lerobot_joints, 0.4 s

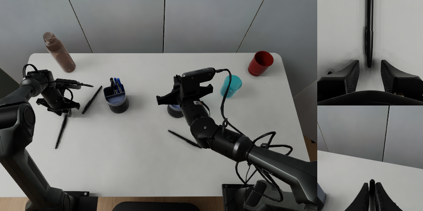R joints 53 84 -47 88 -34 -69, 348 -80 276, 89 20 -42, 21 -98 -1, 7. L joints 12 123 -77 3 56 17, 354 369 24, -15 2 -99, 16 99 0, 33. Camera 11 -8 863, 40 -1 -92, -3 -100 0
{"right_j1.pos": 53.4, "right_j2.pos": 84.2, "right_j3.pos": -47.1, "right_j4.pos": 87.6, "right_j5.pos": -34.0, "right_j6.pos": -69.2, "right_grip.pos": 7, "left_j1.pos": 12.2, "left_j2.pos": 123.3, "left_j3.pos": -77.4, "left_j4.pos": 2.5, "left_j5.pos": 56.4, "left_j6.pos": 17.2, "left_grip.pos": 33}

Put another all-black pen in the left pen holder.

{"right_j1.pos": 53.1, "right_j2.pos": 87.8, "right_j3.pos": -48.5, "right_j4.pos": 83.3, "right_j5.pos": -34.8, "right_j6.pos": -64.3, "right_grip.pos": 0, "left_j1.pos": 12.1, "left_j2.pos": 124.1, "left_j3.pos": -76.2, "left_j4.pos": 2.9, "left_j5.pos": 55.8, "left_j6.pos": 16.9, "left_grip.pos": 34}
